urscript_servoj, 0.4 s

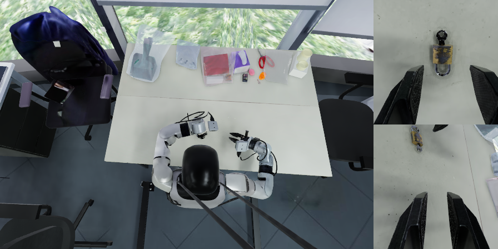R joints 0 -49 -10 6 5 -40 63, 246 -179 81, 46 76 -46, 76 -7 64, 20. L joints -85 17 -64 8 -39 89 -34, 263 -26 48, 2 -17 -98, -98 -19 1, 46. Camera -28 51 1042, 32 1 -95, 4 -100 1
servoj([-0.0066, -0.8535, -0.1726, 0.0988, 0.0947, -0.6906, 1.0941]) # right
rq_move(193) # right
servoj([-1.4821, 0.2955, -1.1145, 0.1386, -0.6827, 1.5554, -0.5918]) # left
rq_move(113) # left

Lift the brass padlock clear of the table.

servoj([-0.0062, -0.8550, -0.1741, 0.0976, 0.0989, -0.6901, 1.0943]) # right
rq_move(194) # right
servoj([-1.4720, 0.2840, -1.1210, 0.1609, -0.6740, 1.5363, -0.5798]) # left
rq_move(115) # left
